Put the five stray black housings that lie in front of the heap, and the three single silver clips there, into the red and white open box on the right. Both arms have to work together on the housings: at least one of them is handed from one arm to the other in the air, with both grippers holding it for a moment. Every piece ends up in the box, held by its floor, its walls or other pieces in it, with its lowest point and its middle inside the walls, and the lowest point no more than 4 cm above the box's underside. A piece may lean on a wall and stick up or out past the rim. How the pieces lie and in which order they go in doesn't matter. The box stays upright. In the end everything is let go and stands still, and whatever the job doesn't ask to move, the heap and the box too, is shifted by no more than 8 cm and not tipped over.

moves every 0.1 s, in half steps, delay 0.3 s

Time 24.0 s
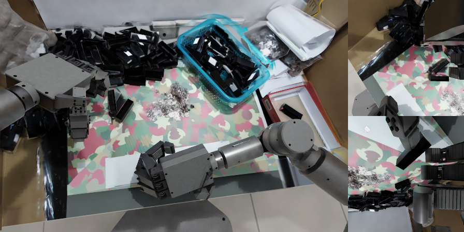C568 R513648275469581550594534503017e624614240 L465625300502589455497545589122e445614216

R560512398515492494500 L607528448491526505500
R554518398514492483500e572506456 L605530448495526506500
R540530414512494479500 L601534447498524504500
R529542427509496477500 L599532447498524504500
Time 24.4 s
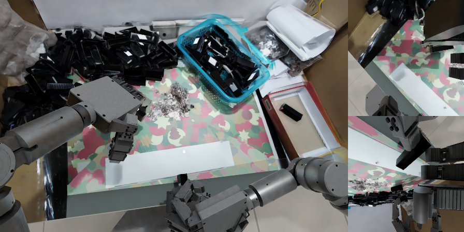C568 R528648253462575554592536515017e643622227 L488631289489585449512552584122e453614213

R515548461506498483500 L586530454498524504500
R505552491505498491500e477516459 L573528460498520502500
R502544502e471516456 L552532470498514500500
R498536502 L535534480500510500500
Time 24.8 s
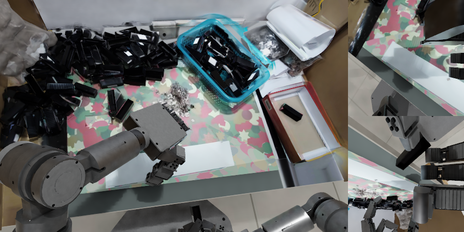C568 R536655235471576558596521521017e652623219 L510638277476583450526555579122e460614207

R498528504 L515520490
R499522506 L504504496
R500512504e485504486
Re488506484
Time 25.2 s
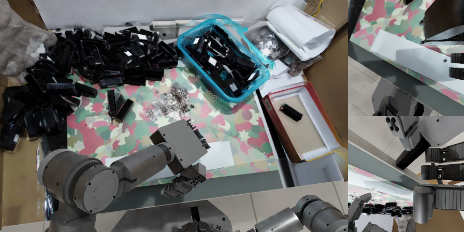C568 R537664235473576559596517522017e649625214 L520645271471583452534556576122e463614204

hold
hold
hold
R500500502
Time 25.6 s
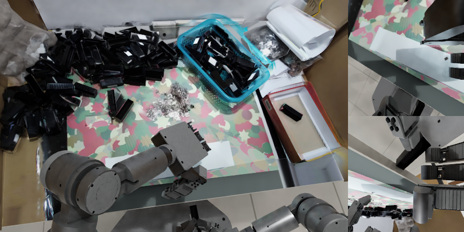C568 R537667236474576559596517521017e647626212 L520646271471583452534556576122e463614203

R502500504
R502500504498500500500
R502502504e487504490
R502502504e485504488
R500500502498500498500
R500500504
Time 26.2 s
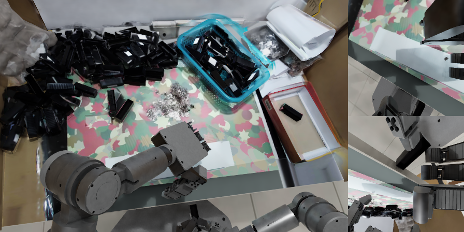C568 R537667237473576559596517521017e647626212 L520646271471583452534556576122e463614203

R499500506
R499500506
hold
Re491502491
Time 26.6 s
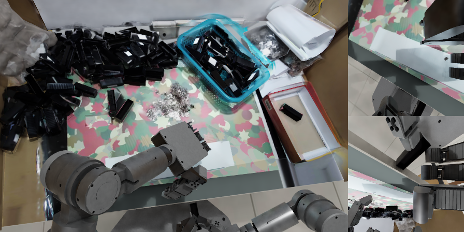C568 R537667238474577558596516521017e645626211 L520646271471583452534556576122e463614203

R500500504e491502491
R500500504
hold
R500500502
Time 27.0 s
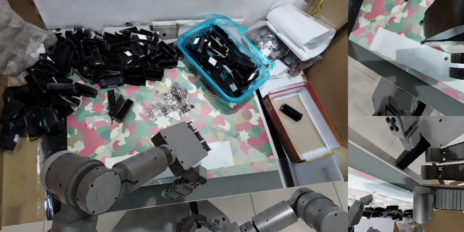C568 R537667239474577558596516521017e644626211 L520646271471583452534556576122e463614203

R500500504
R499500506
R500500500
R500500500
hold
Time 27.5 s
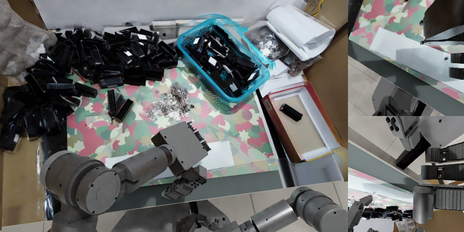C568 R537667239474578557596516521017e644626211 L520646271471583452534556576122e463614203

hold
L498502500
L496502500
L496502498
L496502498
L496502498
L496502498
L496502498
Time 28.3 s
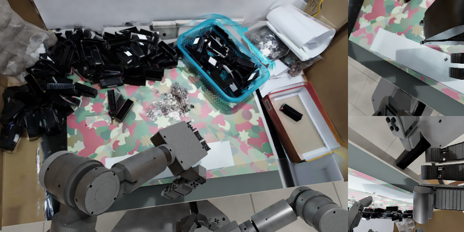C568 R537667239474578557596516521017e644626211 L520645271471583452534556576122e463614203

L496504498
L496504498
L496502500
L496502500
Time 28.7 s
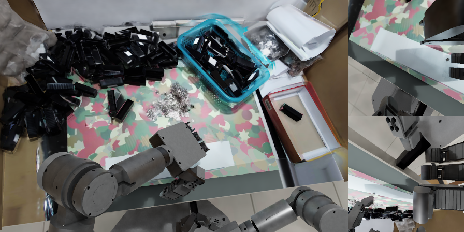C568 R537667239474578557596516521017e644626211 L519646271471583452534555576122e462615203

L496502498
L496502498
L496502498
L498502498
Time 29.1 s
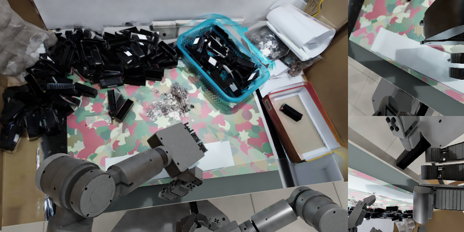C568 R537667239474578557596516521017e644626211 L518646270471583452534555576122e462615202

L502502500
L502504502
L502504500
L502504500
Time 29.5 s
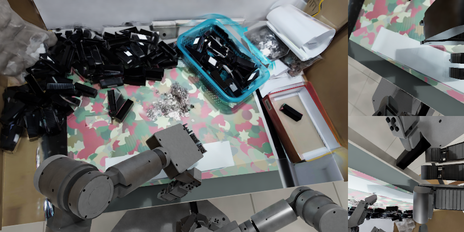C568 R537667239474578557596516521017e644626211 L518647270471583452534556576122e461616202

hold
L502504502
L502504502
L502502500
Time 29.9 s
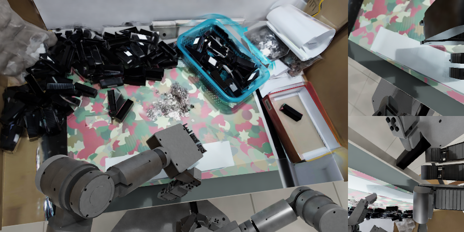C568 R537667239474578557596516521017e644626211 L518648270471583452534556576122e461616202

L502504500
hold
L502502500
L500500500
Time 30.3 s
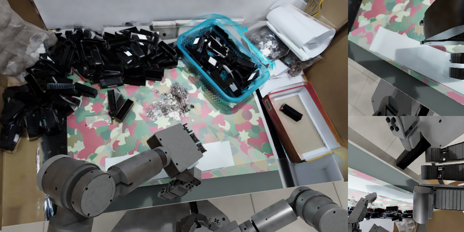C568 R537667239474578557596516521017e644626211 L518648271471583452533555576122e461616202

L500500500
hold
hold
L500502500
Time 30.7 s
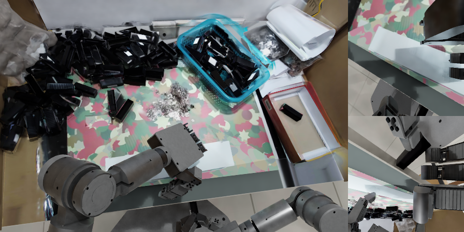C568 R537667239474578557596516521017e644626211 L519649271471583452534555576121e462616202

L500504500
L502502486500502502500
L503500472498506504500
L507498457496508504500
L508496445495510506500
L509496437495512507500
L509496437495512507500
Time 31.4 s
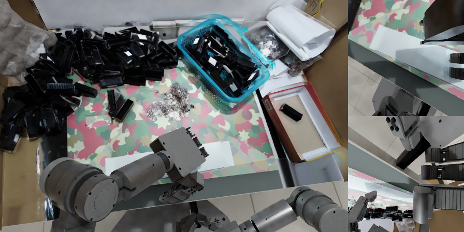C568 R537667239474578557596516521017e644626211 L519648267469583453535556575121e462616200

L509496439497512508500
L509496441497512506500
L507498453497508506500
L506500464497506506500
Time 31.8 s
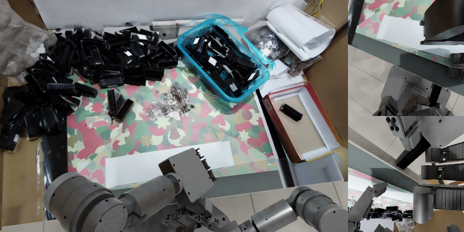C568 R537667239474578557596516521017e644626211 L521647254461579454538560570121e463617196

L502500482
L500500496
hold
hold
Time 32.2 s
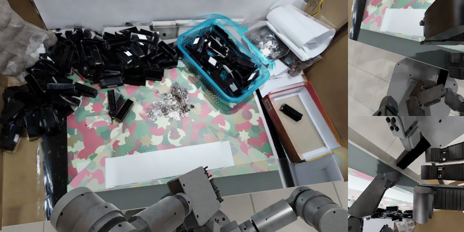C568 R537667239474578557596516521017e644626211 L523647245455577455540563567121e464617193

L499500490
L500498482
L498500480
L498500480
L500500480
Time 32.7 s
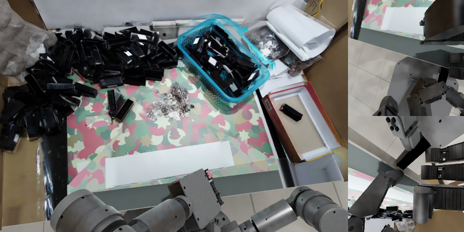C568 R537667239474578557596516521017e644626211 L523646244455577455540563567121e464617192

L503500478
L502500484
L501500490
L501500492
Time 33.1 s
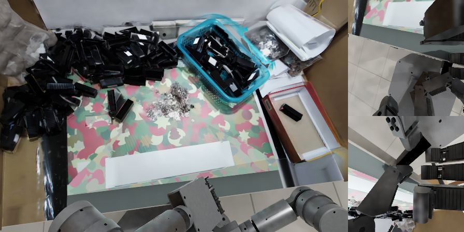C568 R537667239474578557596516521017e644626211 L523646239455577455540563567121e463618189

L499500492
L498498496
L500498498
L500496498
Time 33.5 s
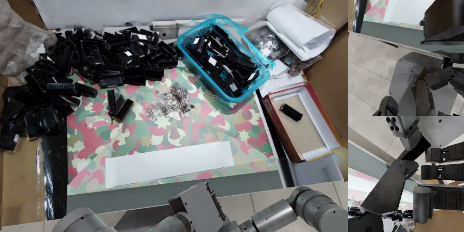C568 R537667239474578557596516521017e644626211 L523646237454577455540563566121e463618188

L500494498
L498494514
L497494528
L492488551
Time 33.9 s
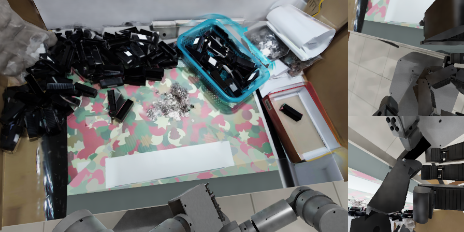C568 R537667239474578557596516521017e644626211 L523646236454576454540564566121e463618188

L488482567
L485476581502498496500
L484470589504496496500
L480478600507490493500
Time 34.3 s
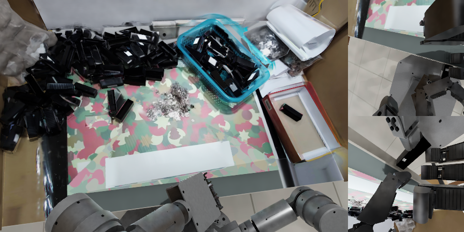C568 R537667239474578557596516521017e644626211 L521644244454576454539564566122e464617194

L475488610512484487500
L469506607507484489500
L466520603501488492500
L469514591499490494500
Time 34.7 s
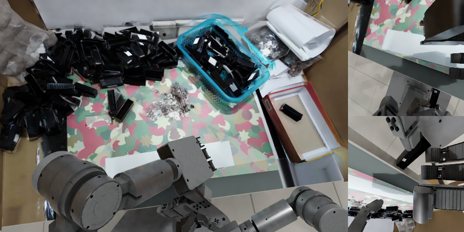C568 R537667239474578557596516521017e644626211 L518639264460580455539559571122e465612205

L475506580498490496500
L483512560498492496500
L489520543500496496500
L494514519
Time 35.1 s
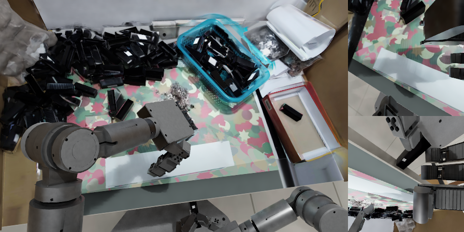C568 R537667239474578557596516521017e644626211 L511643285469582453535556575122e462609214

L498502504
hold
hold
hold
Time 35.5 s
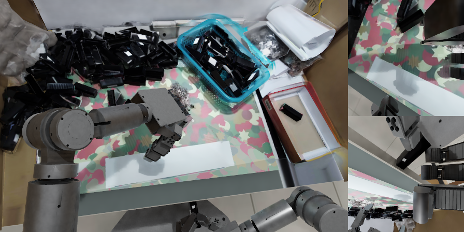C568 R537667239474578557596516521017e644626211 L509646293471583452534556576122e461607219

L500500500
L498502498
L496502498
L496500498
L496502498
L496502498
L496502498
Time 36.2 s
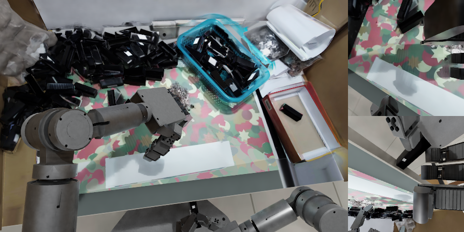C568 R537667239474578557596516521017e644626211 L508645293471583453534555576122e461607219

hold
L498502498
L496502496
L496502498
